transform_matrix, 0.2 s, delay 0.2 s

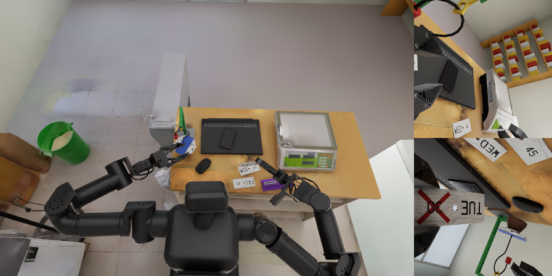R 344 -271 179, 69 66 -28, -8 46 88, 55. L 383 116 207, 54 -80 -26, -83 -45 -34, 41. Camera -115 -23 1255, 48 2 -88, 4 -100 0
right matrix: -0.716 -0.082 0.693 0.344 0.589 0.462 0.663 -0.271 -0.375 0.883 -0.282 0.179; gripper: 0.055
left matrix: -0.149 -0.826 0.543 0.383 -0.400 -0.452 -0.797 0.116 0.904 -0.336 -0.263 0.207; gripper: 0.041

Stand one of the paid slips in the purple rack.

right matrix: -0.647 -0.260 0.717 0.319 0.200 0.849 0.489 -0.372 -0.736 0.459 -0.498 0.184; gripper: 0.044
left matrix: 0.306 -0.672 0.674 0.412 -0.326 -0.739 -0.589 0.197 0.895 -0.040 -0.445 0.231; gripper: 0.040
